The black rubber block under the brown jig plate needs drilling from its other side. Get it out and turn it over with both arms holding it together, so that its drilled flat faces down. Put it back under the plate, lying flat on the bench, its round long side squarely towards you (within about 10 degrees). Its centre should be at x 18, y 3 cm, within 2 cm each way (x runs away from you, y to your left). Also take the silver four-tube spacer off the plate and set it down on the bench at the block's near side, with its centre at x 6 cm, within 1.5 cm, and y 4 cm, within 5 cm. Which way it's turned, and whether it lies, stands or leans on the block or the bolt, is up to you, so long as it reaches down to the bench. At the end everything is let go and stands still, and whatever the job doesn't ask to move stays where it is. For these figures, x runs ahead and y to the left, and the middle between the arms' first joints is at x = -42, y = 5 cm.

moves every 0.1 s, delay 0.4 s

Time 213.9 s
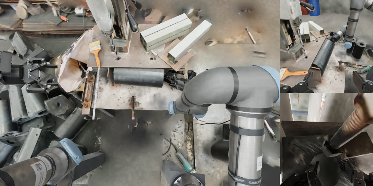C572 R520711348424536554529593478056 L407636317584550519522500402082

R501497501
R500496501
R500500500500500500500
hold
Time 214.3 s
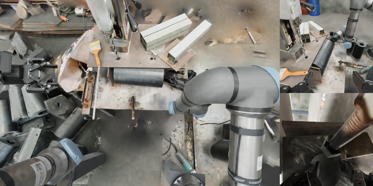C572 R520711348424536554529593479056 L407636317584550519522500402082

R500501500
R500502500
R500503500
R500503500
R500502500
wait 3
R502500499
R504499498
R507498495
R509497493
R511496492
R512494492
R512494492
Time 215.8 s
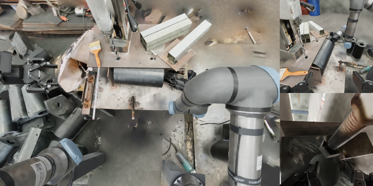C572 R521712348424536554529593479056 L407636317584550519522500402082

R513494492
R513492486
R513490480
R515479470499500499500
